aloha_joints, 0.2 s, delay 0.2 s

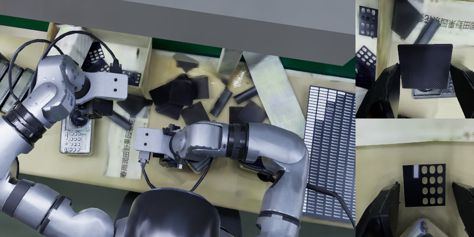R joints -84 -22 73 -11 80 69 -6, 189 58 12, -1 35 -94, 100 3 0, 54. L joints -96 89 -84 -14 -30 41 -75, 250 202 104, -4 -23 -97, -98 -16 8, 52. Camera 94 12 935, 18 3 -98, 16 -99 0
[-1.677, 1.547, -1.458, -0.238, -0.527, 0.722, -1.309, 0.65, -1.472, -0.380, 1.278, -0.198, 1.400, 1.200, -0.112, 0.68]

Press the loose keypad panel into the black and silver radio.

[-1.625, 1.643, -1.474, -0.252, -0.521, 0.612, -1.272, 0.52, -1.467, -0.377, 1.280, -0.195, 1.405, 1.203, -0.120, 0.68]
